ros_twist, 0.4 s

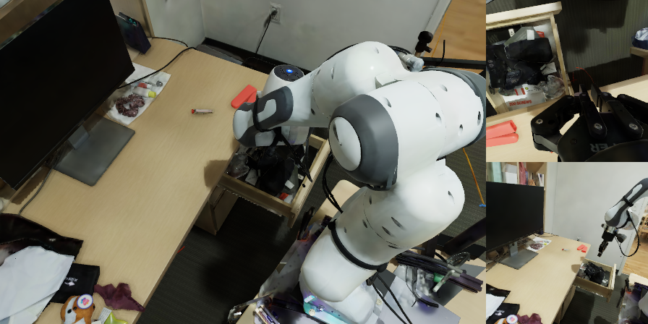R 349 -172 139, 12 13 -98, 0 99 13, 14. Camera 8 326 1092, 33 -41 -85, -79 -61 -1

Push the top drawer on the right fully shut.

twist: {linear: {x: -0.030, y: -0.090, z: -0.074}, angular: {x: 0.06, y: -0.05, z: 0.01}}
gripper: {position: 0.000}
